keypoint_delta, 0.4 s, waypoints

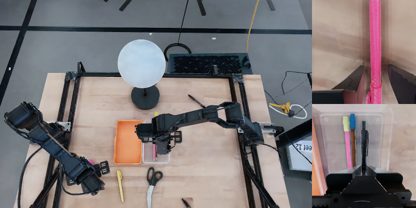R 37 1015 281, -1 100 0, 100 1 0, 10. L -276 1038 128, 0 100 1, -95 1 -31, 27. Camera 1051, 1 91 42, 100 -1 0

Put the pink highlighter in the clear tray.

R501505500487500500509501500 L500500499524500509473500493
